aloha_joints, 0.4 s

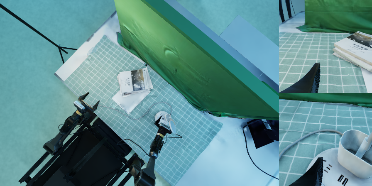R joints 10 102 -39 -3 -29 2, 434 -234 83, 84 13 -53, 15 -99 -1, 100. L joints 2 -2 1 1 13 -2, 184 317 167, 98 9 -19, 9 -100 1, 100. Camera 385 22 1096, 7 6 -100, 67 -74 0
[0.042, -0.033, 0.016, 0.009, 0.229, -0.035, 1.00, 0.180, 1.781, -0.678, -0.044, -0.506, 0.043, 1.00]

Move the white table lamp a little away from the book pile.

[0.042, -0.033, 0.016, 0.009, 0.229, -0.035, 1.00, 0.180, 1.853, -0.737, -0.019, -0.530, 0.026, 1.00]
